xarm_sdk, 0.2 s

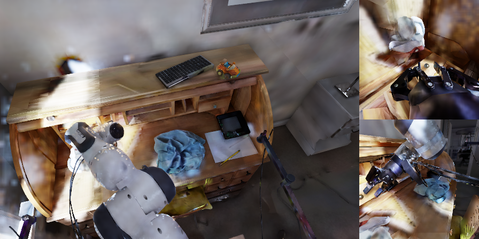R 742 350 405, 47 58 -66, 1 75 66, 45. Camera 67 37 1334, 57 -17 -80, -27 -96 1
arm.set_servo_cartesian([741.6, 350.4, 405.0, 135.0, 20.3, 160.2])
arm.set_gripper_position(448)

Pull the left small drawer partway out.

arm.set_servo_cartesian([744.4, 350.7, 404.6, 134.9, 20.3, 160.1])
arm.set_gripper_position(450)
